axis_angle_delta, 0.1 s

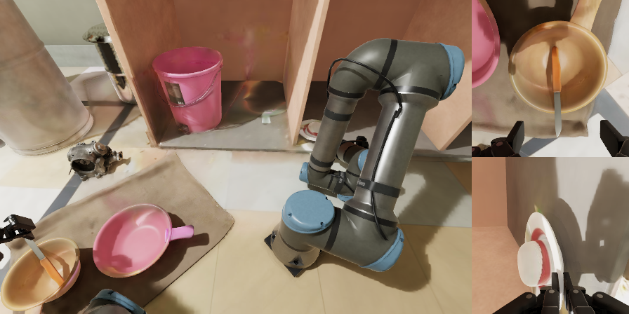R 240 -742 31, 78 -42 -46, -41 21 -89, 8. L 361 320 185, 29 5 -95, -15 99 1, 87. Camera -128 -12 692, 57 -39 -72, -59 -81 -3

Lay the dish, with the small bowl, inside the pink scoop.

right position: -1.3 0.4 3.6; rotation: -0.46 -0.89 -0.01 6.0; gripper: 0.0
left position: 0.0 0.0 0.0; gripper: 8.8
